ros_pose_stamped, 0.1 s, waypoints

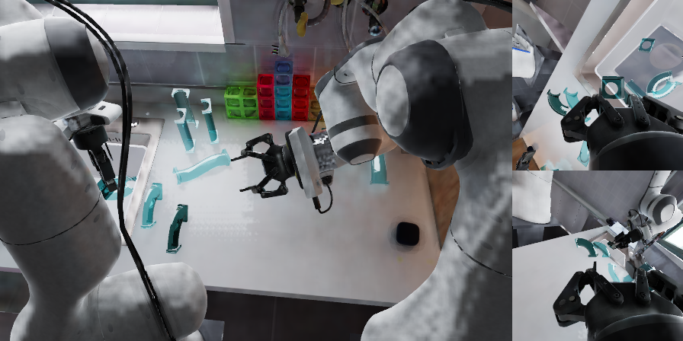R 373 126 325, -21 94 -27, 78 33 54, 67. L 374 462 247, -43 -15 -89, 65 63 -42, 48. Camera -106 -12 1117, 53 11 -84, 10 -99 -6
right_pose: {position: {x: 0.3732, y: 0.1260, z: 0.3254}, orientation: {x: -0.295, y: -0.741, z: -0.499, w: 0.340}}
right_gripper: {position: 0.0673}
left_pose: {position: {x: 0.3739, y: 0.4617, z: 0.2474}, orientation: {x: -0.397, y: -0.888, z: 0.158, w: 0.169}}
left_gripper: {position: 0.0479}

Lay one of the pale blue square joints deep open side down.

right_pose: {position: {x: 0.3700, y: 0.1332, z: 0.3211}, orientation: {x: -0.320, y: -0.717, z: -0.487, w: 0.382}}
right_gripper: {position: 0.0670}
left_pose: {position: {x: 0.3778, y: 0.4466, z: 0.2741}, orientation: {x: -0.364, y: -0.891, z: 0.211, w: 0.169}}
left_gripper: {position: 0.0086}
